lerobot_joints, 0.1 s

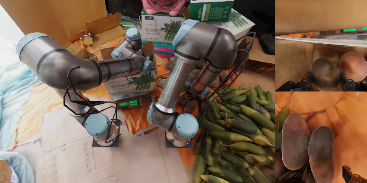R joints 63 -57 140 -169 -110 12, 344 -347 68, -21 -27 -94, 57 75 -34, 73. L joints 51 -85 122 -134 -96 -50, 440 0 297, 3 -16 -99, -18 97 -16, 57. Camera -198 5 1128, 47 3 -88, 1 -100 -2
{"right_j1.pos": 63.3, "right_j2.pos": -56.6, "right_j3.pos": 139.7, "right_j4.pos": -169.1, "right_j5.pos": -109.6, "right_j6.pos": 11.5, "right_grip.pos": 83, "left_j1.pos": 50.7, "left_j2.pos": -85.3, "left_j3.pos": 121.9, "left_j4.pos": -133.9, "left_j5.pos": -96.0, "left_j6.pos": -50.2, "left_grip.pos": 65}

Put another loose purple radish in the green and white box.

{"right_j1.pos": 63.0, "right_j2.pos": -55.8, "right_j3.pos": 139.7, "right_j4.pos": -170.0, "right_j5.pos": -109.6, "right_j6.pos": 11.4, "right_grip.pos": 84, "left_j1.pos": 50.7, "left_j2.pos": -85.0, "left_j3.pos": 122.1, "left_j4.pos": -134.4, "left_j5.pos": -96.0, "left_j6.pos": -50.1, "left_grip.pos": 19}
